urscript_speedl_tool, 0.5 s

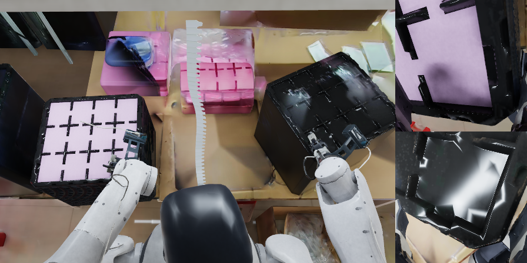R 393 882 342, 22 72 66, 63 41 -66, 112. L -247 928 297, -31 86 40, 91 39 -13, 113. Camera 1216, -1 91 42, 100 1 0

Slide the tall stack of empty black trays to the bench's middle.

speedl(in_tool([-0.010, -0.015, 0.001, 0.02, -0.01, 0.00]), a=5) # right
rq_move(39) # right
speedl(in_tool([0.001, -0.017, 0.008, 0.00, 0.00, 0.00]), a=5) # left
rq_move(38) # left
